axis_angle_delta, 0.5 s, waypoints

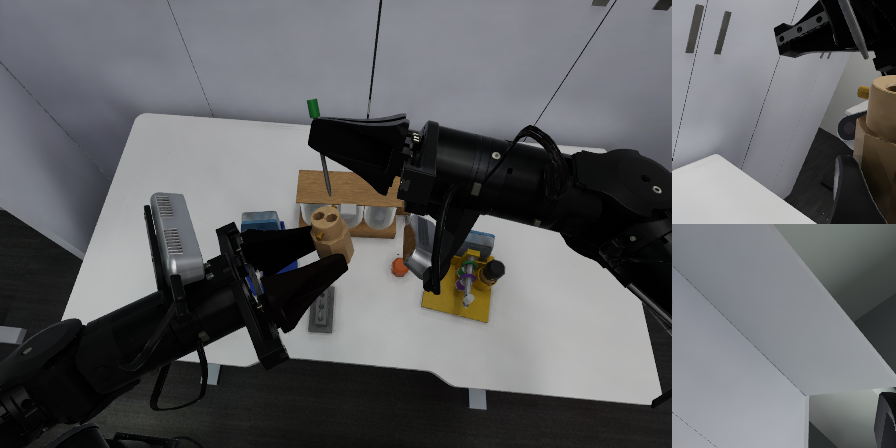R 277 50 594, 16 99 4, -74 9 67, 2. L 213 46 523, 52 -85 3, -81 -48 35, 30. Camera 83 24 858, 42 4 -91, 9 -100 0

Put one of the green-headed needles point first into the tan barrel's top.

right position: -3.0 -0.2 2.6; rotation: 0.03 -0.98 -0.19 29.3; gripper: 0.0
left gripper: 0.0
